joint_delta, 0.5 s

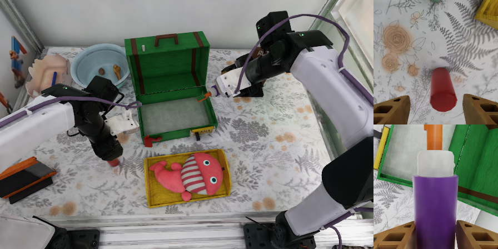R joints 11 101 96 -61 -22 -108, 394 -165 214, 29 44 -85, 76 43 49, 32. L joints -24 90 65 -61 3 36, 256 183 95, 2 -8 -100, -86 -52 3, 48. Camera -5 1 702, 48 -7 -88, -4 -100 6

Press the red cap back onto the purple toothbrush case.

R500500500500500500490 L501477480472485509501
